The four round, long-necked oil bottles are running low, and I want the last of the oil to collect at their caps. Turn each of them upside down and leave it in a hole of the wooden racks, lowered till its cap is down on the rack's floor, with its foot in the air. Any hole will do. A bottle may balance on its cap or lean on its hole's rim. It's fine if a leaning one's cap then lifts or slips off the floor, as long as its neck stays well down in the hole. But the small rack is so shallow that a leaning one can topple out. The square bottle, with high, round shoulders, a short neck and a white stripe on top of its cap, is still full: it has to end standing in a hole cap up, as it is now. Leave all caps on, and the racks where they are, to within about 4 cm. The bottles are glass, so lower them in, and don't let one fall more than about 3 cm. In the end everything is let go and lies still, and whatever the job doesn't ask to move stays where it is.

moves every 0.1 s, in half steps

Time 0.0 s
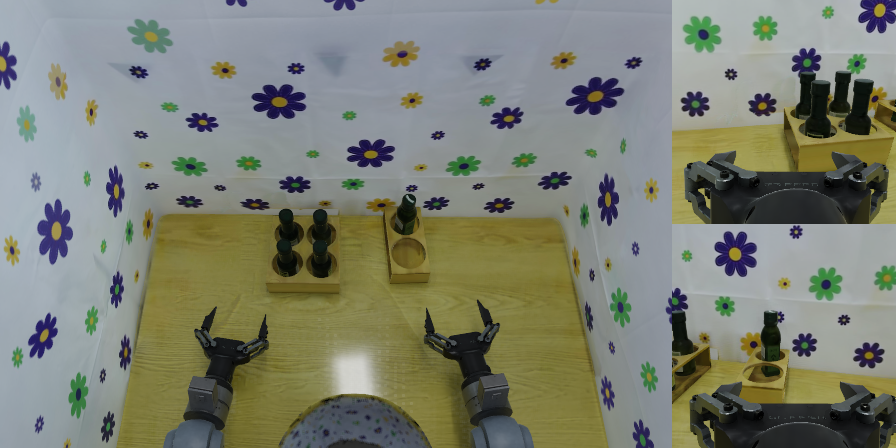C560 R555762354486525596599498515103e571742191 L447768353514528595599502485104e434744191

L502488508496500500500
L507478514490500500500
L514442533482500503460e447534565
L520420545474502503460e350528626
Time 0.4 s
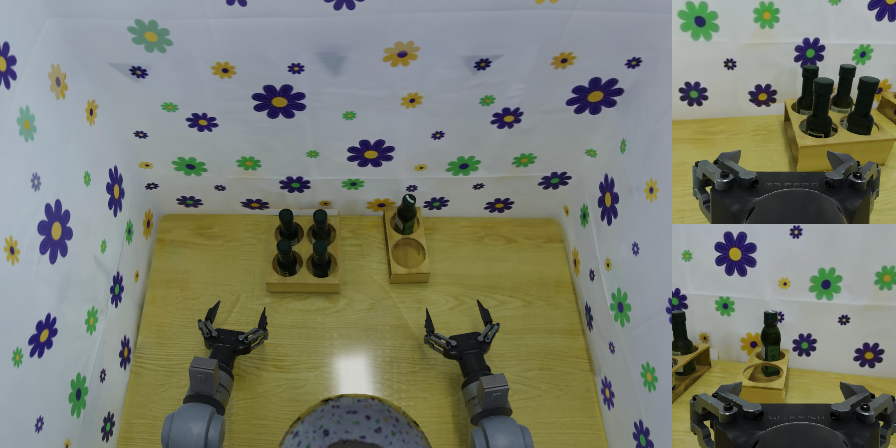C560 R555762354486525596599498515103e571742191 L448764356513541590599500486086e425746200

L531396561472504505460
L533406564470504509476
L529448565459502512488e258344822
L517468569453500518495e327336819
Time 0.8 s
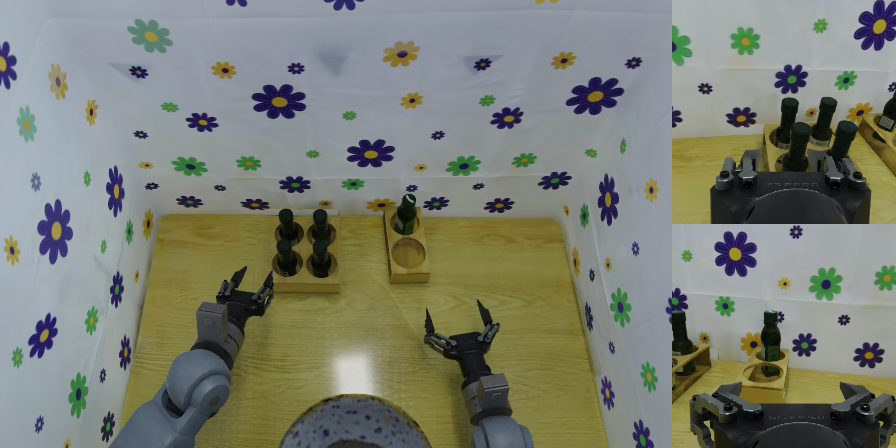C560 R555762354486525596599498515103e571742191 L459749367519551584598494481053e390738238

L495484570453498522500e388340782
L482492579455494524500e438350745
L482490587461494522500e480368707
L492486586471496515500e506392662
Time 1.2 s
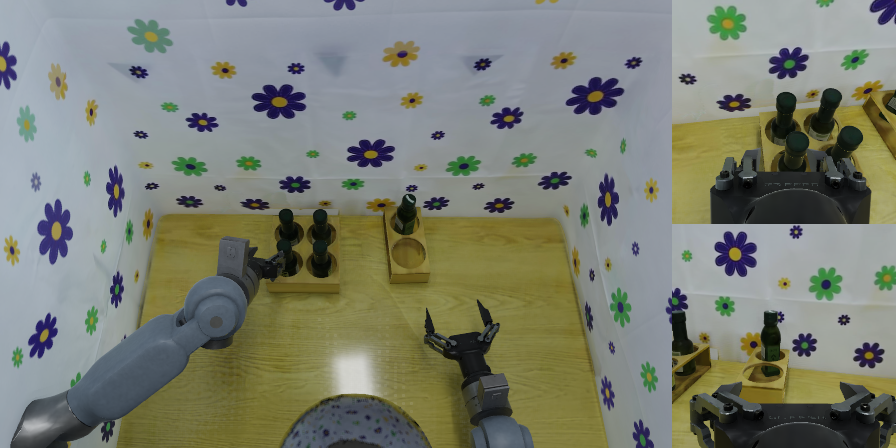C560 R555762354486525596599498515103e571742191 L462749379514573567598498482053e379718277

L495484564486496509500e511432594
L504494544492498504500
L512504533490500502500
L510500534492500500500e514466545
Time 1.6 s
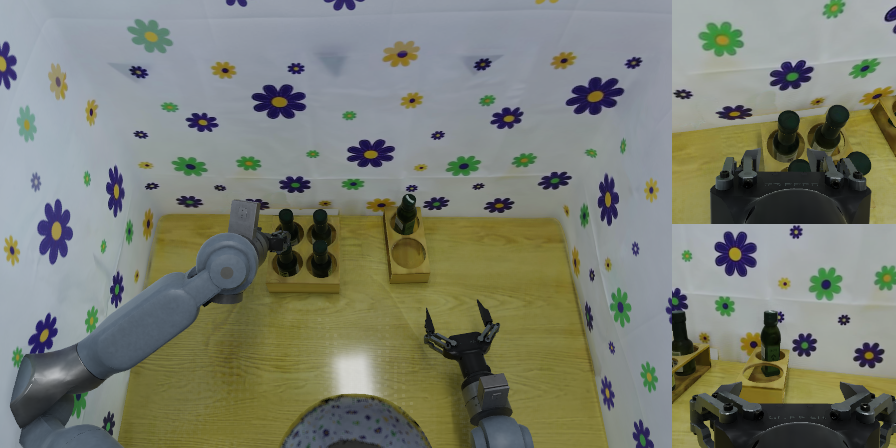C560 R555762354486525596599498515103e571742191 L463748388511578561598500482053e382709291

L503498530494498502500
L505498524
L507500518496500500500e505466524
L505502514e499456522
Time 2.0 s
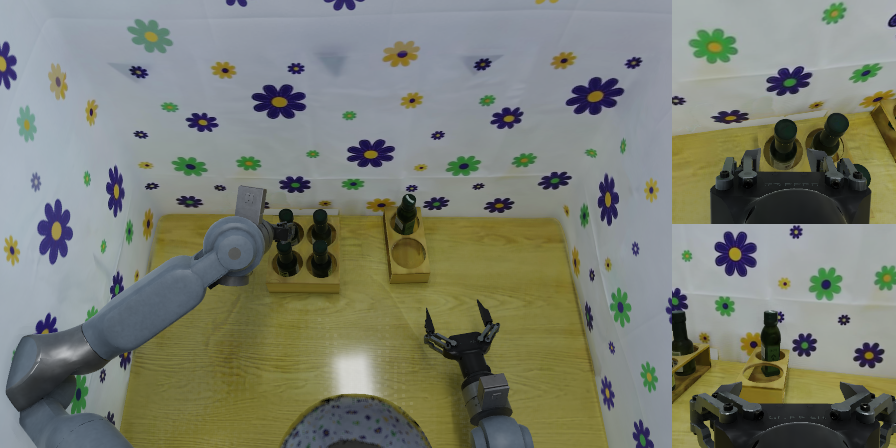C560 R555762354486525596599498515103e571742191 L465748392511580559598499483053e384704297

L499496518496498502500
L501500516
L505500516496500500500
L502502508e498470510
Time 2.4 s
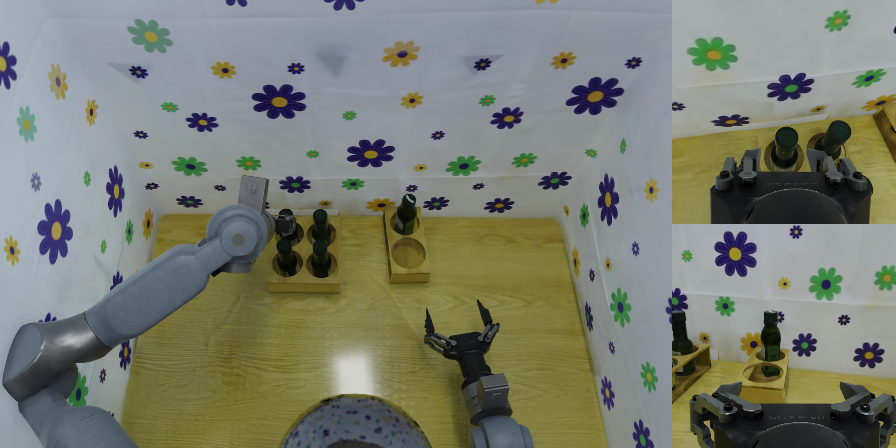C560 R555762354486525596599498515103e571742191 L466748394510582556599499483053e385700300

Le494470506
L494496502
L496500500
hold
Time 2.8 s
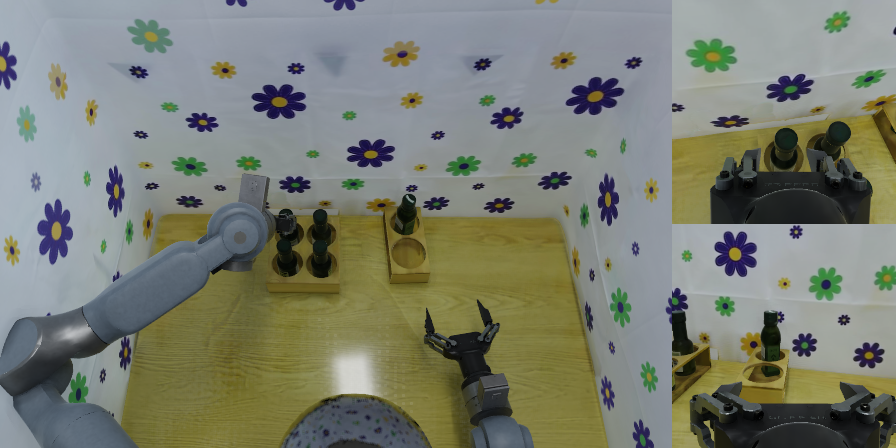C560 R555762354486525596599498515103e571742191 L466748395510582556599499483053e385697301

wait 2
L504512508
L513524513
Re544490504 L515546523
Re556488505 L512558533e517488521
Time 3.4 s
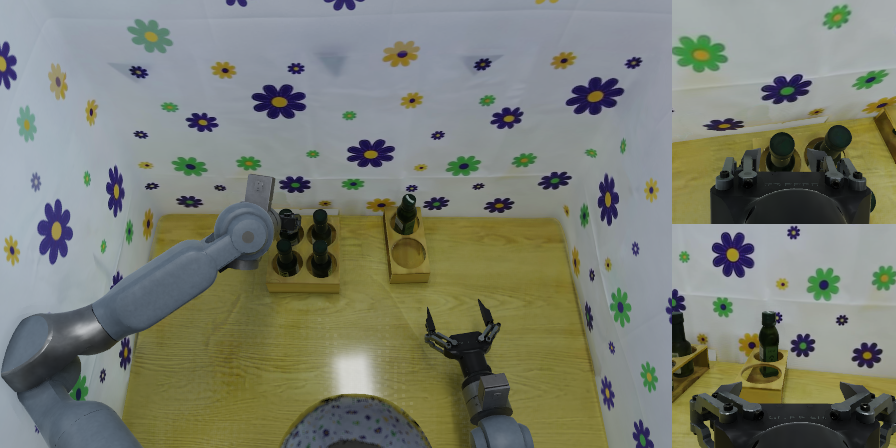C560 R555762354486525596599498515103e575741192 L468754398511582556599499483053e387699303

R496502498 L503550528e509472520
L497534530
L504534532
Re544488508 L503530518500500502460
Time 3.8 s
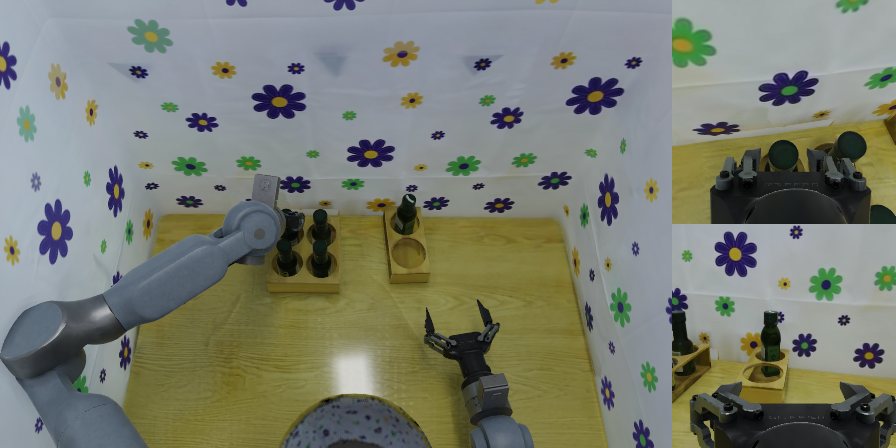C560 R555762354486525596599498515103e577741192 L469762404510582556599499483047e389696306

Re546488508 L500514504500500502460e502470510
L502502500500500500460e498458510
L500498500500500500469
R494492502496498506462 L498482502500500500469
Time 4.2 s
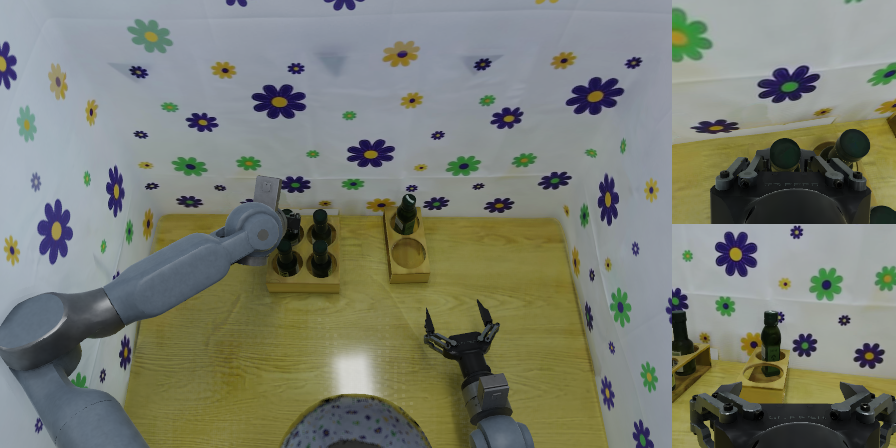C560 R554763354485526595599499516099e582740193 L469763404510582556599500483032e389691308

R488484505495498512462 L498464502500500500469
R484466509495496516472 L500438504e494448504
R480460509491494522490e523506521 L504422504e494436506
R482460509493494520500e527506523 L500424506
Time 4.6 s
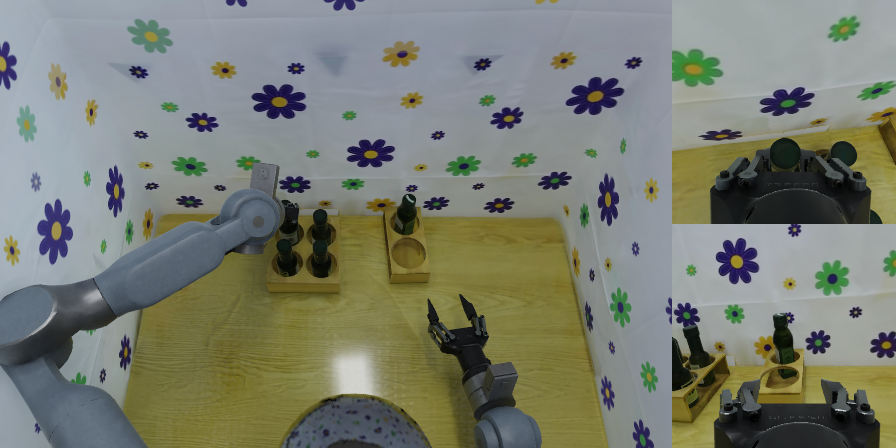C560 R550758355478529593597514519066e583741196 L469752404510582556599499483032e389684308

R483460511493492518500 L500430504
R478464509491492520500 L500428502
R483460511493494518500 L502422506e498442500
R482464509491494520500e530506531 L500422504504500496490e494440494
